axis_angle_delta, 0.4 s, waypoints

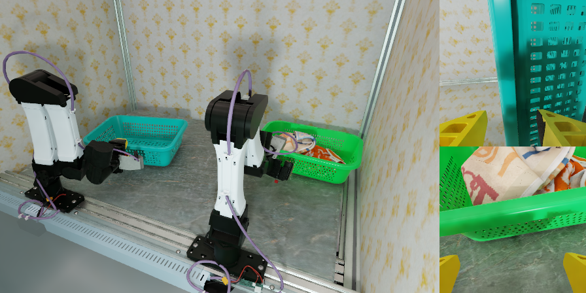R 385 -325 69, 88 -14 -46, -20 -98 -8, 93. L 221 181 96, 98 21 -5, -6 2 -100, 42. Camera -447 -476 596, 80 34 -49, 39 -92 0

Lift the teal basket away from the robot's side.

right position: 0.0 0.0 0.0
left position: 1.0 1.6 0.3; rotation: -0.14 -0.24 0.96 4.9; gripper: 4.2
